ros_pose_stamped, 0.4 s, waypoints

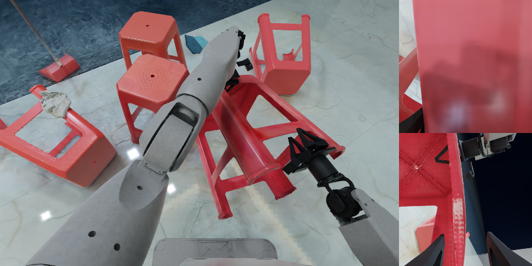R 453 -233 639, 94 34 -9, 18 -23 96, 44. L 757 -41 539, 2 2 -100, -95 -31 -3, 65. Base. Camera 161 60 1169, 50 0 -87, 0 -100 0
right_pose: {position: {x: 0.4530, y: -0.2329, z: 0.6394}, orientation: {x: 0.503, y: 0.539, z: 0.602, w: 0.305}}
right_gripper: {position: 0.0439}
left_pose: {position: {x: 0.7569, y: -0.0405, z: 0.5391}, orientation: {x: -0.810, y: 0.586, z: -0.003, w: 0.015}}
left_gripper: {position: 0.0645}
base: {forward: 0.0000, left: 0.0000, turn_left: 0.000}

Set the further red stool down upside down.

right_pose: {position: {x: 0.5014, y: -0.2152, z: 0.6288}, orientation: {x: 0.508, y: 0.536, z: 0.604, w: 0.298}}
right_gripper: {position: 0.0448}
left_pose: {position: {x: 0.7569, y: -0.0403, z: 0.5391}, orientation: {x: -0.810, y: 0.586, z: -0.003, w: 0.015}}
left_gripper: {position: 0.0231}
base: {forward: -0.0002, left: 0.0002, turn_left: 0.000}
